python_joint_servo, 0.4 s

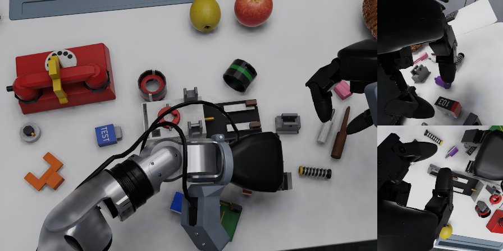R joints -32 -56 11 15 2 -19 65, 255 -190 188, -51 22 -83, 62 76 -18, 25, tips 4 68 127, 3 99 122, -41 42 60. L joints -45 15 -61 23 68 -33 5, 217 -85 41, 17 -6 -98, 28 96 -1, 38, tips 4 -62 120, 0 -113 126, -40 -49 61. Camera 54 30 776, 34 -3 -94, -8 -100 0
right.servo_j([-0.557, -0.977, 0.188, 0.260, 0.037, -0.334, 1.136])
right.gripper.move(0.025)
right.move_thumb(0.004, 0.068, 0.127)
right.move_index(0.003, 0.099, 0.122)
right.move_middle(-0.041, 0.042, 0.060)
left.servo_j([-0.790, 0.263, -1.064, 0.393, 1.179, -0.572, 0.092])
left.gripper.move(0.038)
left.move_thumb(0.004, -0.062, 0.120)
left.move_index(0.000, -0.113, 0.126)
left.move_middle(-0.040, -0.049, 0.061)

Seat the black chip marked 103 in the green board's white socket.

right.gripper.move(0.031)
right.move_index(0.003, 0.098, 0.122)
left.servo_j([-0.797, 0.239, -1.083, 0.459, 1.202, -0.570, 0.139])
left.gripper.move(0.030)
left.move_thumb(0.005, -0.063, 0.119)
left.move_index(0.000, -0.112, 0.126)
